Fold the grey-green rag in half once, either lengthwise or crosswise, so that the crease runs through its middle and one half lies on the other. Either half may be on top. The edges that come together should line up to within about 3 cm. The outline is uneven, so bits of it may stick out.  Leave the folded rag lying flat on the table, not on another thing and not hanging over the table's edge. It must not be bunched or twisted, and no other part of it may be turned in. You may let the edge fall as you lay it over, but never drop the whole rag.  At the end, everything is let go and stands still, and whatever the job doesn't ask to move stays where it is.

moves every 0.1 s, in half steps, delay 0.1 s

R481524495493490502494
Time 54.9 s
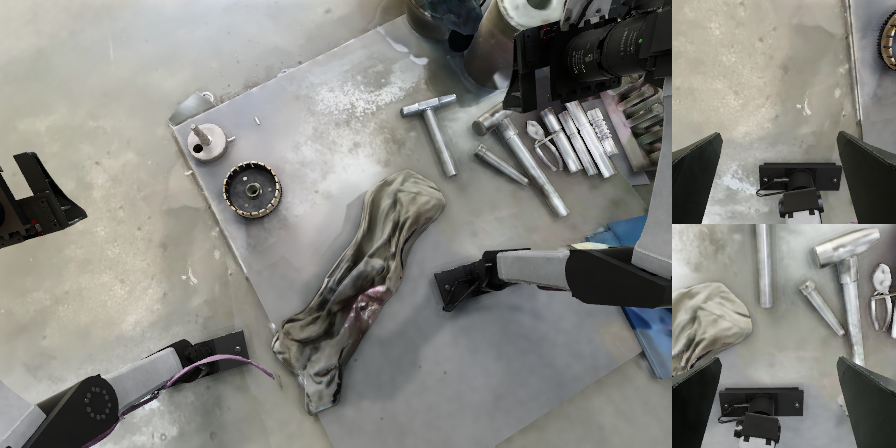C579 R575619325490588546596497527087 L393621275485590541596503528087

R464548488486480503494
R456552488485476505500
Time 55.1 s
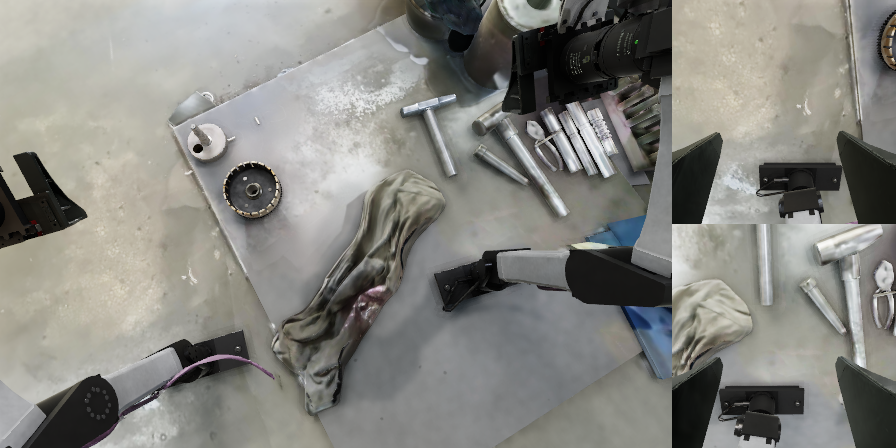C579 R575622324490590543596498528084 L393621275485590541596503528087

R447552487486470508493
R443554487486468510494
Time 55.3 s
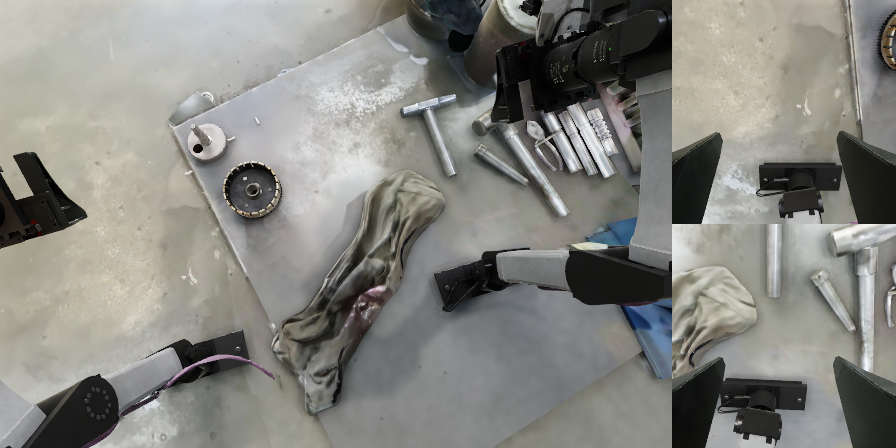C579 R571628323486592536594501535079 L393621275485590541596503528087

R445550486486470510500
R447554487486468510493
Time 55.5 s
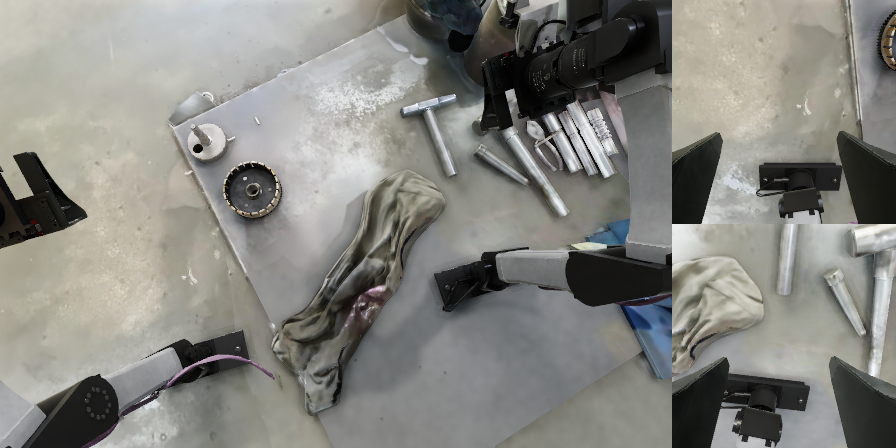C579 R567634322483594529591504541076 L393621275485590541596503528087

R445562488483466511493
R450558490484468509500
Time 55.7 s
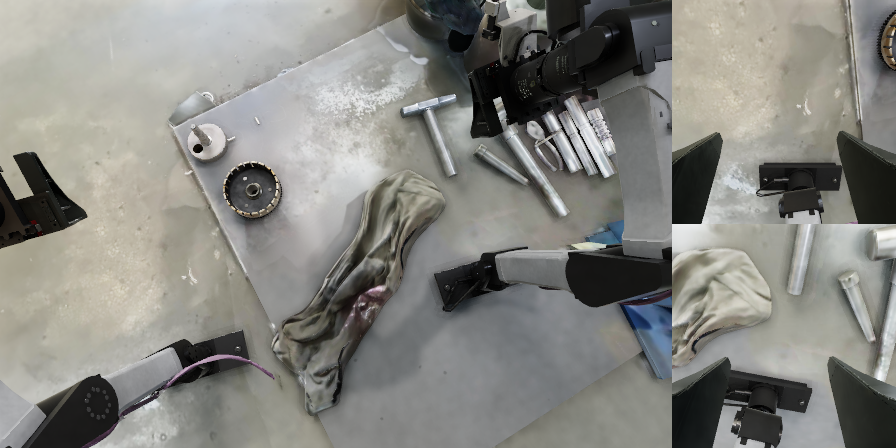C579 R565637321480595526589506545071 L393621275485590541596503528087

R450560490483468511494
R452564491483466511494
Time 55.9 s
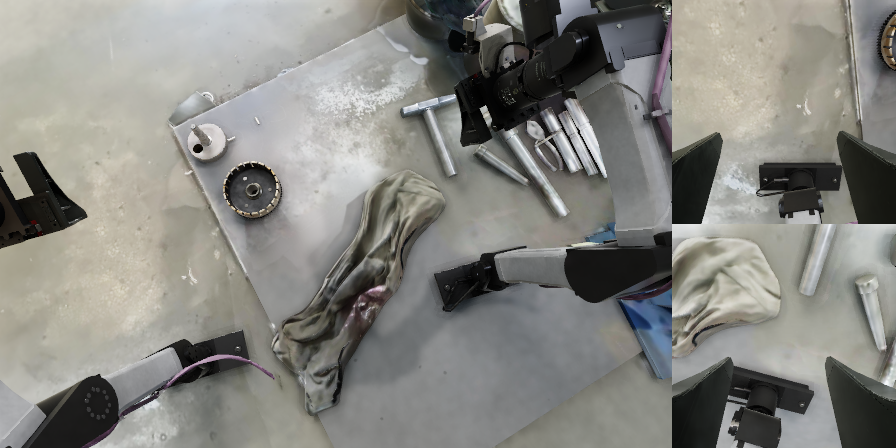C579 R561644320477596517584511553067 L393621275485590541596503528087

R457556490483468511500
R457562488481466512493
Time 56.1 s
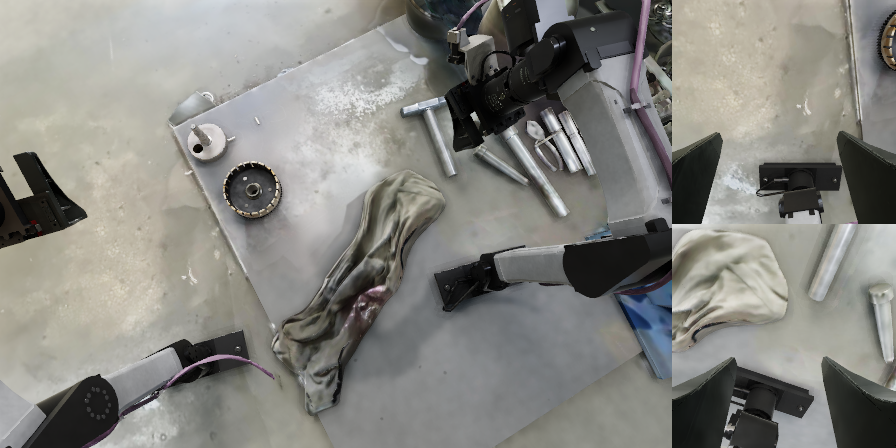C579 R559650319475596509580515558064 L393621275485590541596503528087

R459566491482466513493
R463558490485468511500
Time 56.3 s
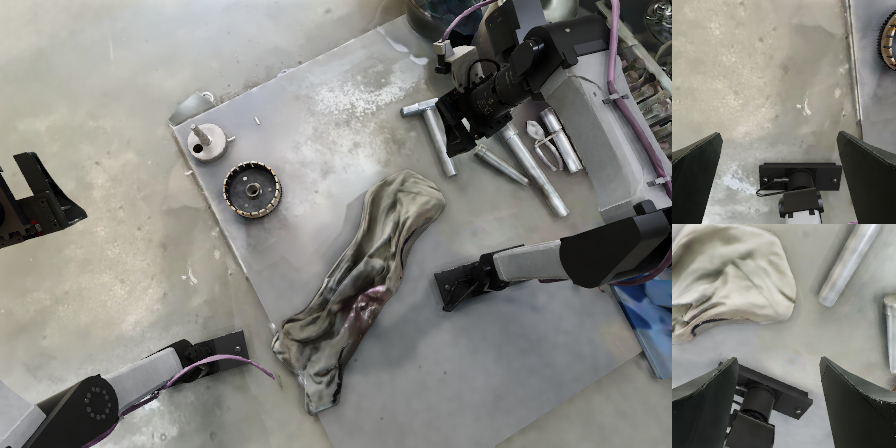C579 R557653318474596505577518561059 L393621275485590541596503528087

R465562491482466513494
R464566493482464514494
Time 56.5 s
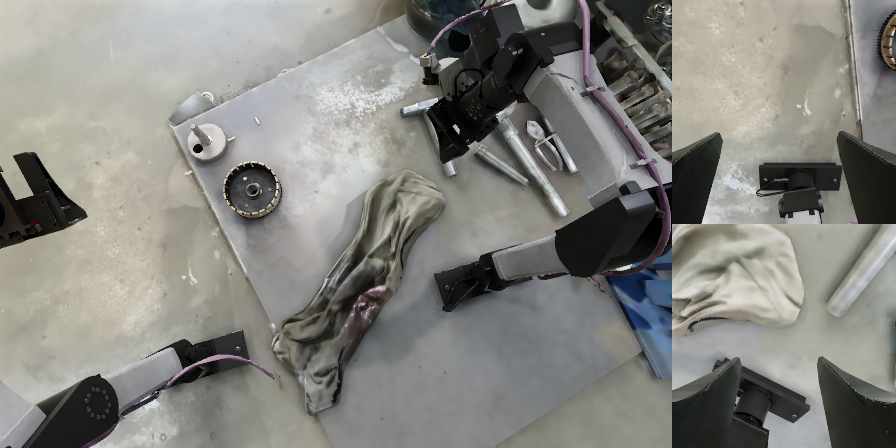C579 R555659318472596497572523565056 L393621275485590541596503528087

R469558492484468513500
R471564491482468513493
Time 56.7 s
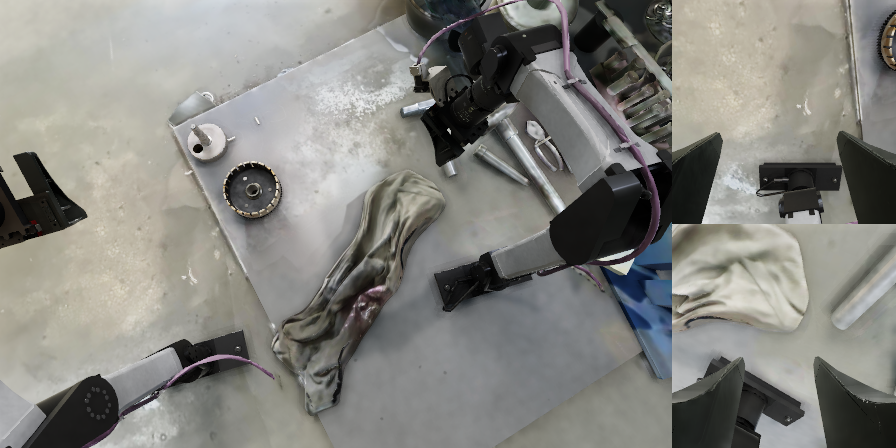C579 R553666317471595487565529570052 L393621275485590541596503528087

R472568494482466514493
R476560495484470513500
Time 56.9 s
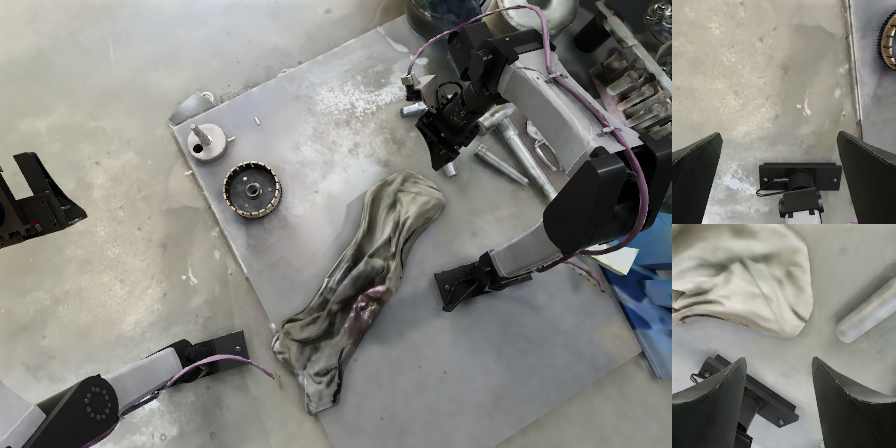C579 R552671317471594481560533573045 L393621275485590541596503528087

R481566493487474512500
R482562497495480513500
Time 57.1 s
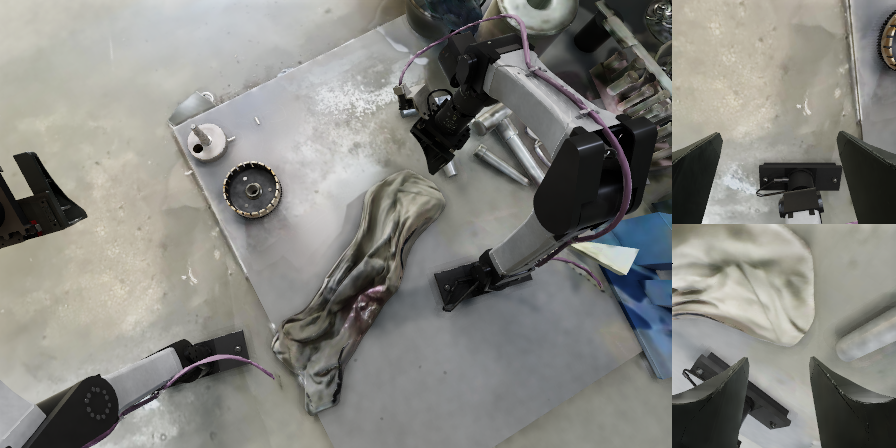C579 R552677316471592475555538574045 L393621275485590541596503528087

R482562496494484511500
R486548492495488509500
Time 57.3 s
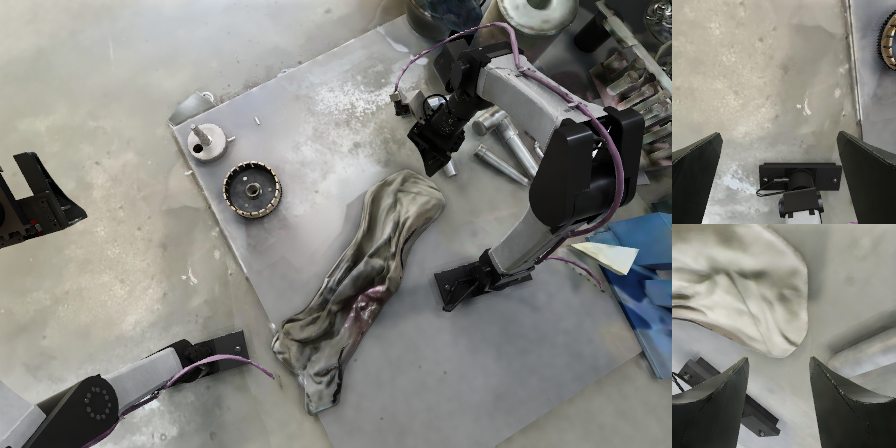C579 R552683316471592473552539576045 L393621275485590541596503528087

R485538494497490507500
R484532496499494508500
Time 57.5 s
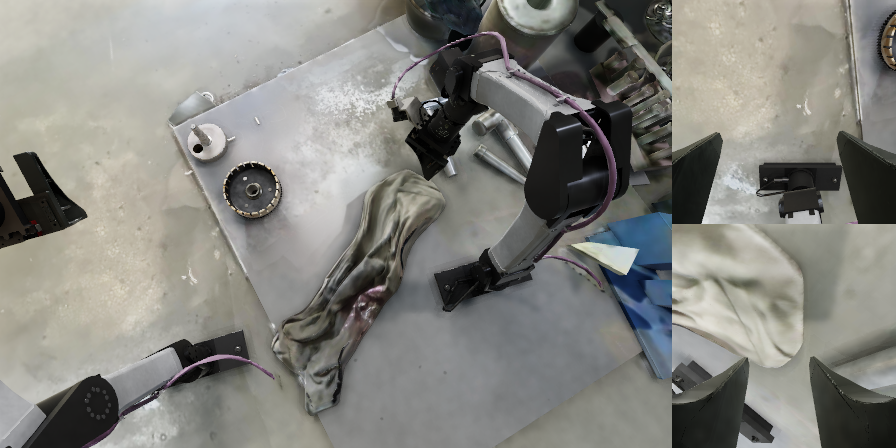C579 R552686316471591472551540576045 L393621275485590541596503528087

R484532496497494507500
R486528492495496507500
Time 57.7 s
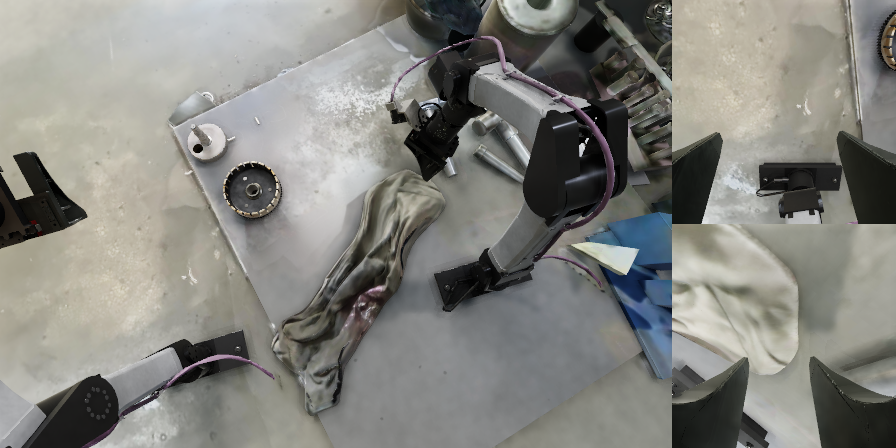C579 R552688316471591472550540577045 L393621275485590541596503528087

R485524494497496507500
R487520495497496507500
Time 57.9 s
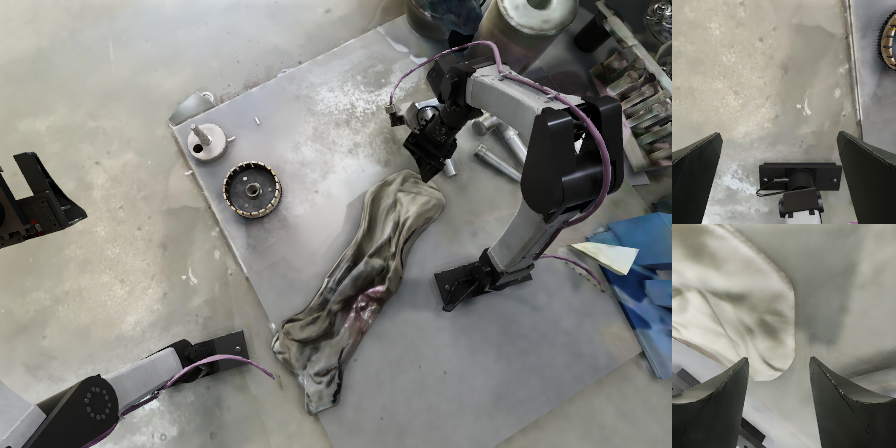C579 R552690316471591471550540577045 L393621275486590541596503528087

R486520497498496506500
R487520495498496506500
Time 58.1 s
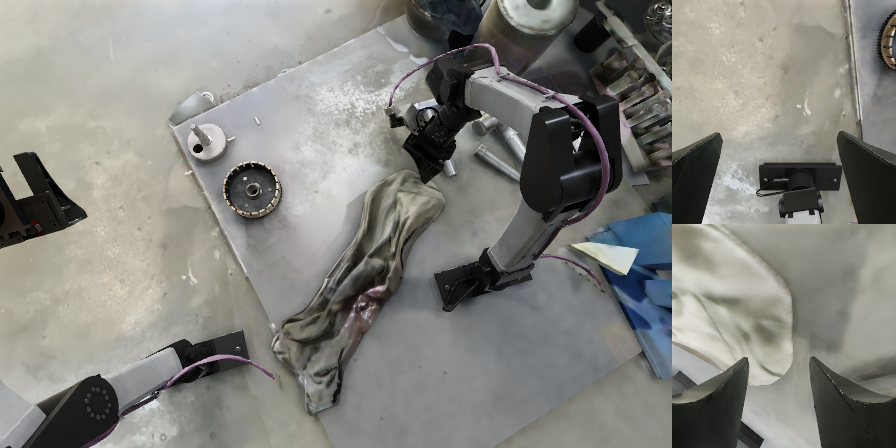C579 R552692316471591471550540577045 L393621275485590541596503528087

R487518495498498506500
R487512495498498506500
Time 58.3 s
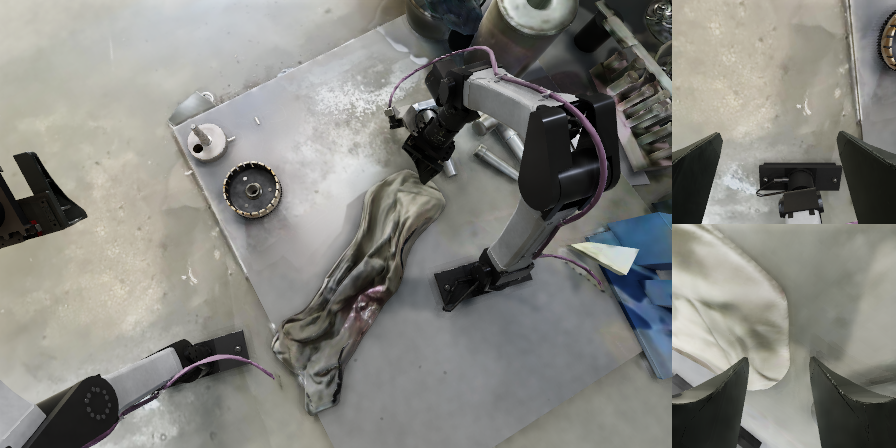C579 R552693316471591471550540577045 L393621275485590541596503528087

R487508495498498506500
R487506495498498506500
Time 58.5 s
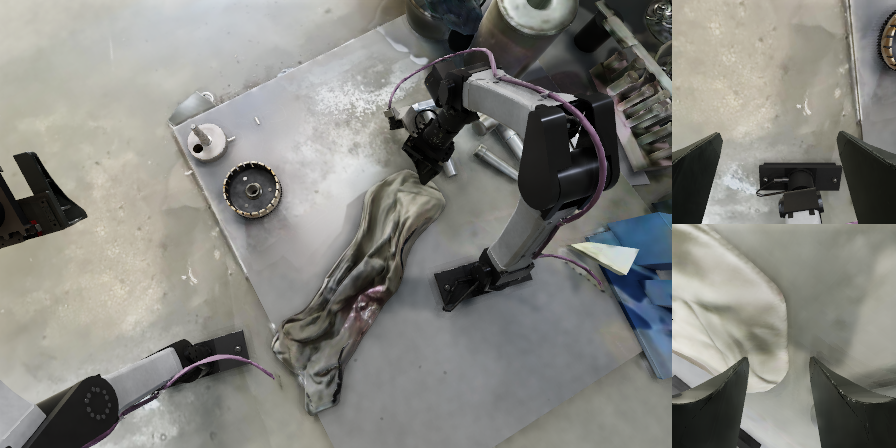C579 R552693316471591471550540577045 L393621275485590541596503528087

R487506495498498506500
R487506495498498506500
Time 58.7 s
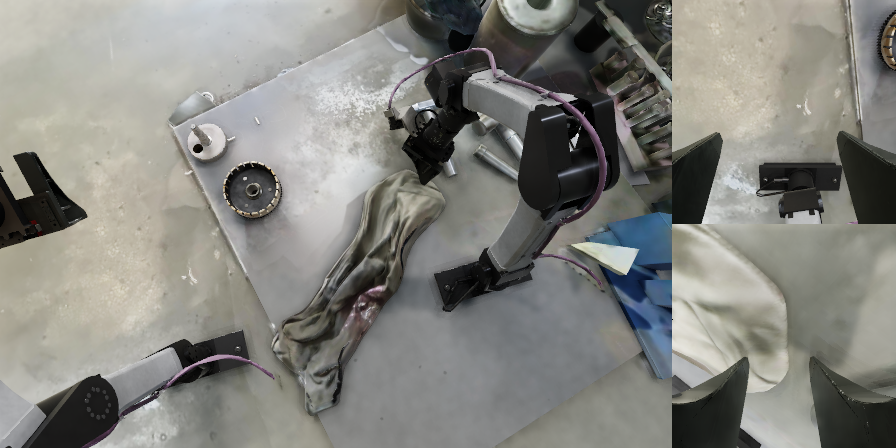C579 R552694316471591471550540577045 L393621275486590541596503528087

R487506495498498506500
R487506495498498506500
R487506495498498506500
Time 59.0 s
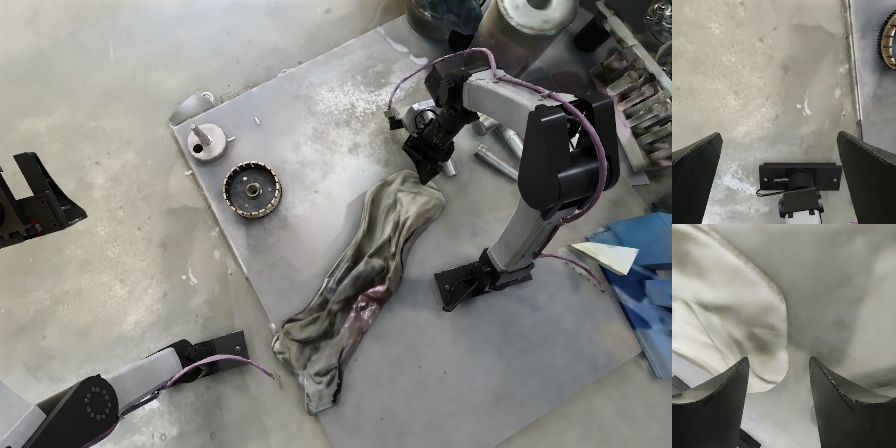C579 R552694316471591471550540577045 L393621275486590541596503528087

R487504495498498506500
R489504496498498506500
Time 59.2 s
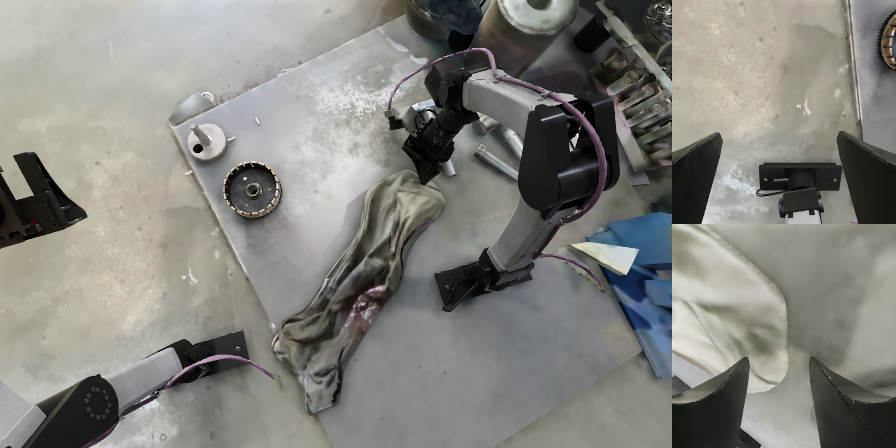C579 R552694316471591471550540577044 L393621275486590541596503528087

R489504496498498506500
R489504496498498506500
R489504496498498506500
R490506492498498506483
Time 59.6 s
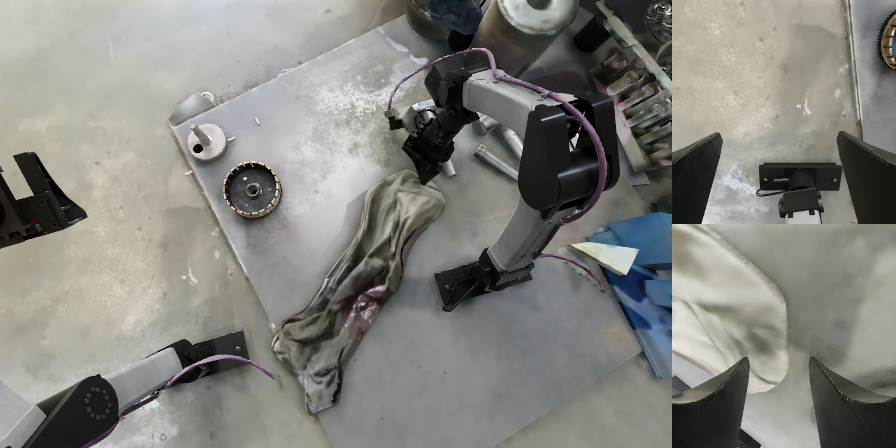C579 R552694316471591471550540577044 L393621275486590541596503528087

R492508486498498506483
R494508487497498503481
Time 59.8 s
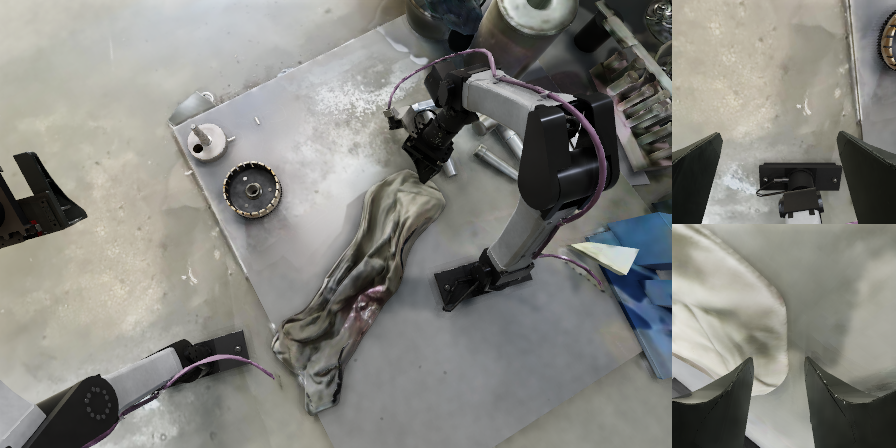C579 R551694316469591471549541577028 L393621275485590541596503528087

R499508491497498501490
R498510493500498500487
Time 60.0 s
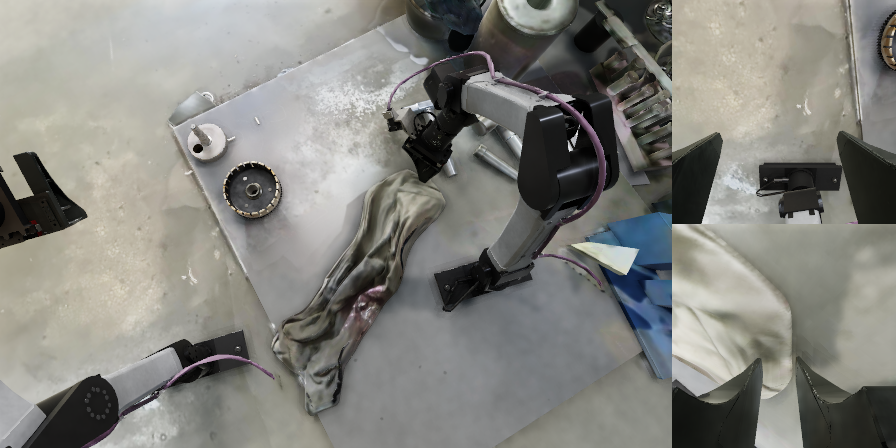C579 R550695315468590470548542577019 L393621275486590541596503528087

R501512496500498500492
R503512497501498498491
